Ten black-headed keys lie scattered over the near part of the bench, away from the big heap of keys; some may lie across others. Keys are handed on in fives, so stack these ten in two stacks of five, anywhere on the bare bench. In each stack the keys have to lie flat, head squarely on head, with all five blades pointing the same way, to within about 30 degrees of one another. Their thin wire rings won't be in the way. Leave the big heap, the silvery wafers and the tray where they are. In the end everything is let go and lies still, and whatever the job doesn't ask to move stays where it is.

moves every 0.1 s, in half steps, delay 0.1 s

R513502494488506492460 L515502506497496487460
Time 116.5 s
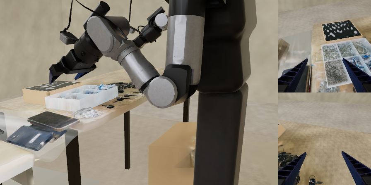C514 R479543613422558522526500596104e586522571 L433548481436560548563504578103e520541419

R527504486478514482460 L528504513496490475460
R535500482476516480460 L539498525496488473460e444488522
R539502481476516480465 L545500528496490473464e440486515
R542504479476518480477 L549502525494490474476
R542502479478520479491 L550504527493488472490
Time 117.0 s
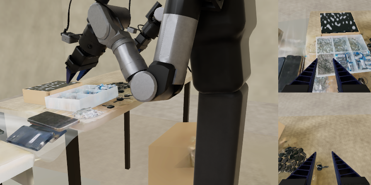C514 R488546609435574518540513591042e583519574 L442549484447575540554494584041e508538423

R542506479480520478500 L548506528493488472500e344410412
R542508479480520478500 L548512515486488473500e339384422
R542510476480520478500e504468525 L551514515485486471500e372386472
R542510479482520478500e510462528 L547510516486484473500e408408510
R546514481484520477500 L545508520488486476500
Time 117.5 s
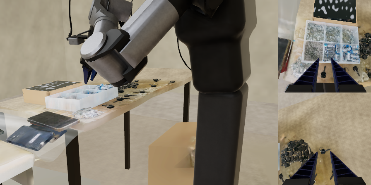C514 R499548603454588512560520578037e581514578 L455551490464589529540486591036e481519416

R544516478483522475500 L543510522488486476500
R542514479483524475500e497472518 L545510520487484477500e463448543
R541514477486524476500e502466522 L545510520487484477500e468452546
R546516481490524475500 L543510522487484477500
R544518478487524474500 L546512522487484477500
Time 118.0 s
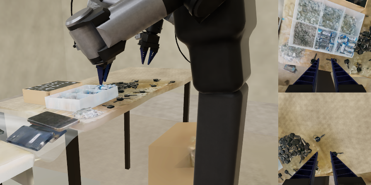C514 R511552597477597506579515560037e581507582 L467554496482597515524489597036e470506426

R524510488493514485500 L528508513492490486500e489472527
R522510492496512485500 L522506511491492489500e488472523
R526512487495514484500e504470515 L524508511490488488500
R528512490495514484500e504472515 L530508515492490486500
R516508495498508491500 L515506506494494492500
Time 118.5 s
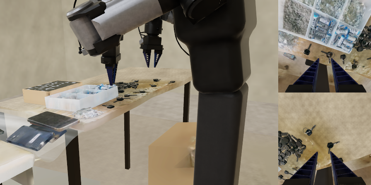C514 R518555593493600502588506547037e581501585 L476556499495600506512495599036e468502435

R512506496498508494500 L512504506495494494500e488468507
R513506494498508491500e502476509 L515506506495494494500e483460508
R512508493497508490500e503470513 L509504505495496497500
R512506498499506493500 L511506504495496494500
R510506497498506494500 L511504504495496494500
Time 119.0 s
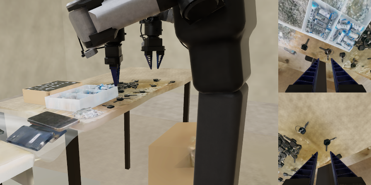C514 R522557592500600500592500540037e581497587 L479557501500600501507499600036e467497438

R509506495498506494500 L510504502496494495500e491468508
R509506495498506494500e500472510 L511504504496496495500e488460507
R506506495499504496500e503464513 L504504502496496498500
R508502504 L504502502
Le498490501
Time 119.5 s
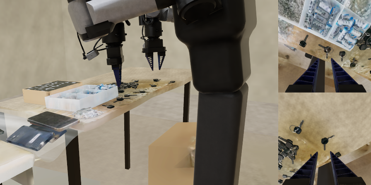C514 R524558591504600498593497536037e582493589 L481558502504600498504502600036e466493440

hold
hold
hold
hold
R498526504 L501528504
R497552513 L501554507
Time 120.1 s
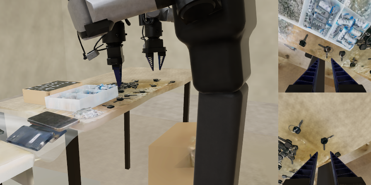C514 R524559591504600499593497536037e582492589 L482559502504600498503501600036e466492441

R502560509 L503560503
R503552507e497498500 L503552503e504508505
R503536503e498488504 L501536502e500498503
R507522505 L499522498
R500510500499500498474 L499510498500502500474
